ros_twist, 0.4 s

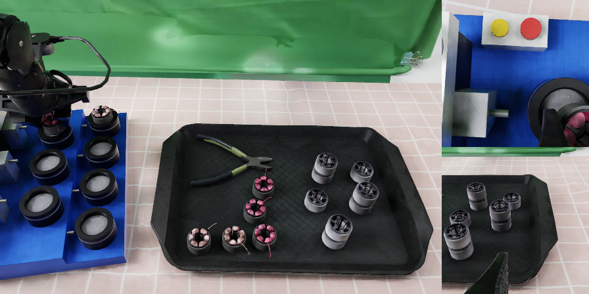R 174 -293 138, 95 2 -31, 3 -100 0, 100. L 469 299 100, 39 10 -91, 21 -98 -2, 35. Camera 17 28 521, 68 -2 -73, 0 -100 2

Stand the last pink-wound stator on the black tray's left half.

right_twist: {linear: {x: 0.000, y: 0.000, z: 0.000}, angular: {x: 0.00, y: 0.00, z: 0.00}}
right_gripper: {position: 0.100}
left_twist: {linear: {x: -0.074, y: -0.211, z: -0.005}, angular: {x: -0.01, y: 0.00, z: -1.03}}
left_gripper: {position: 0.025}
